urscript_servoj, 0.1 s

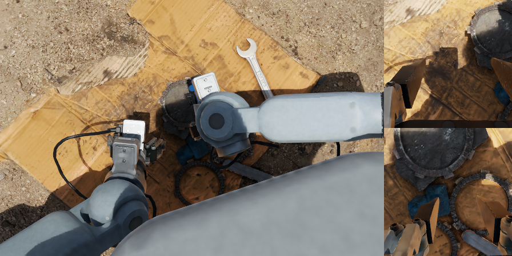R joints -31 57 -53 97 109 -17 67, 318 -83 88, 17 -1 -99, 1 -100 1, 45. L joints 46 -47 48 -105 -62 15 -47, 350 64 134, 58 -21 -79, -37 -93 -2, 72. Camera 97 29 1208, 20 -7 -98, -31 -95 0
servoj([-0.5481, 0.9934, -0.9198, 1.6851, 1.8938, -0.2922, 1.1720]) # right
rq_move(141) # right
servoj([0.8059, -0.8283, 0.8426, -1.8355, -1.0847, 0.2632, -0.8210]) # left
rq_move(73) # left

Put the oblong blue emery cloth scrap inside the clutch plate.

servoj([-0.5805, 1.0796, -0.9197, 1.5936, 1.8545, -0.2815, 1.1558]) # right
rq_move(139) # right
servoj([0.8579, -0.7300, 0.7982, -1.9018, -1.0643, 0.2398, -0.7833]) # left
rq_move(48) # left
